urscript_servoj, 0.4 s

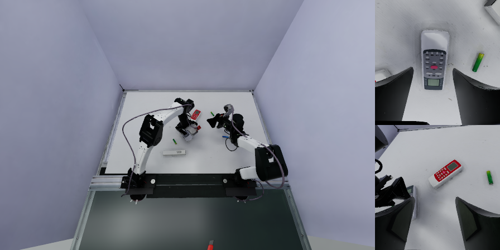R joints 11 79 31 35 -25 18, 365 -154 151, 78 58 -21, 48 -78 -40, 66. L joints -37 130 113 -78 24 104, 324 19 63, -31 -27 -91, -65 76 0, 65. Camera -171 21 957, 52 -1 -85, -1 -100 1
servoj([0.1874, 1.3773, 0.5397, 0.6052, -0.4423, 0.3192]) # right
rq_move(77) # right
servoj([-0.6526, 2.2716, 1.9796, -1.3587, 0.4222, 1.8124]) # left
rq_move(81) # left

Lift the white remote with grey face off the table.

servoj([-0.6604, 2.2815, 1.9061, -1.2866, 0.4408, 1.8327]) # left
rq_move(77) # left
